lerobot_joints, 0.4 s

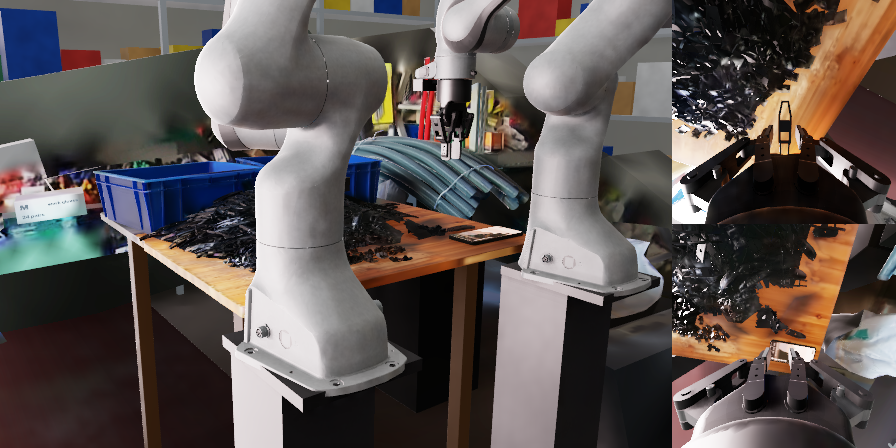R joints 17 -35 -28 -165 -21 131 -47, 322 -319 192, -1 1 -100, 16 -99 -1, 30. L joints 7 2 -35 -172 19 170 -27, 241 122 24, -3 6 -100, -91 -41 0, 36. Camera -635 662 337, 80 -56 -23, -57 -82 0
{"right_j1.pos": 17.4, "right_j2.pos": -35.2, "right_j3.pos": -28.3, "right_j4.pos": -164.8, "right_j5.pos": -20.9, "right_j6.pos": 130.8, "right_j7.pos": -46.6, "right_grip.pos": 35, "left_j1.pos": 7.1, "left_j2.pos": 1.7, "left_j3.pos": -35.5, "left_j4.pos": -172.1, "left_j5.pos": 19.1, "left_j6.pos": 169.6, "left_j7.pos": -26.6, "left_grip.pos": 42}

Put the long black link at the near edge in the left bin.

{"right_j1.pos": 17.4, "right_j2.pos": -35.2, "right_j3.pos": -28.3, "right_j4.pos": -164.8, "right_j5.pos": -20.9, "right_j6.pos": 130.8, "right_j7.pos": -46.6, "right_grip.pos": 35, "left_j1.pos": 6.9, "left_j2.pos": 2.0, "left_j3.pos": -34.9, "left_j4.pos": -172.0, "left_j5.pos": 21.5, "left_j6.pos": 169.8, "left_j7.pos": -28.1, "left_grip.pos": 0}
